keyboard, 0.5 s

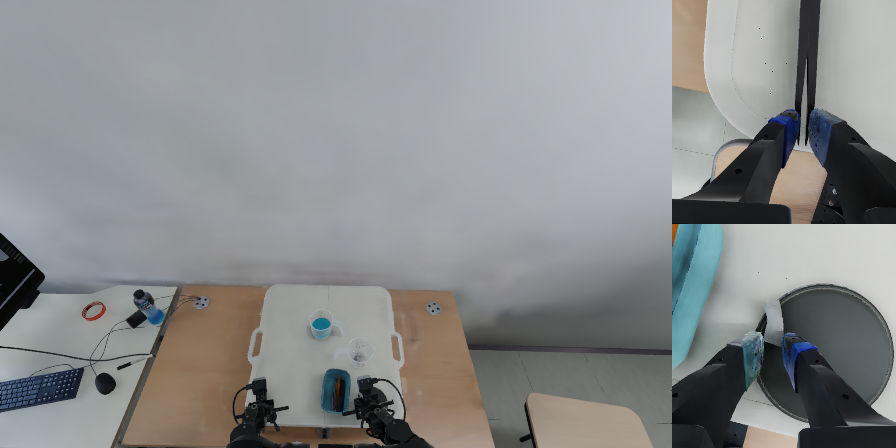R 129 1210 346, -13 84 53, 97 1 22, 11. L -195 1213 313, -4 94 33, 98 -2 17, 7. Camera 1238, 2 72 70, 100 -3 0

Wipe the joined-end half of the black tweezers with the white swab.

R> a33 r47 s17 i9 q15 j7 x11 L> d56 r52 s11 k3 e13 l14 x7
